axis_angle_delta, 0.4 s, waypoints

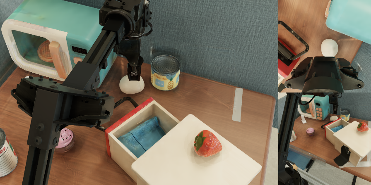R 458 41 88, -2 2 -100, 92 38 -1, 48. Camera 10 -153 596, 59 24 -77, 38 -93 0

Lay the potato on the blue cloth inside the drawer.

position: 0.6 0.8 -5.6; rotation: -0.65 -0.22 0.72 0.7; gripper: 4.8
